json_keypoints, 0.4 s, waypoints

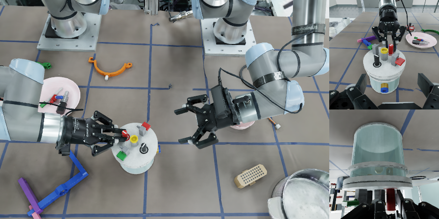R 586 -77 140, -12 87 -47, -99 -13 0, 23. L 580 85 192, 9 -89 -44, -99 -10 1, 88. Camera 876 14 801, -50 5 -86, 1 100 5
{"right": {"points": [599.8, -181.7, 197.1, 607.0, -74.1, 140.3, 564.6, -79.7, 140.4]}, "left": {"points": [569.9, 191.7, 244.7, 526.8, 79.1, 192.3, 633.8, 90.1, 191.1]}}

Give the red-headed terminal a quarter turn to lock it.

{"right": {"points": [596.7, -149.4, 238.1, 606.9, -69.8, 146.5, 564.7, -76.1, 146.2]}, "left": {"points": [570.7, 190.8, 245.4, 527.4, 78.2, 192.9, 634.4, 88.9, 191.9]}}
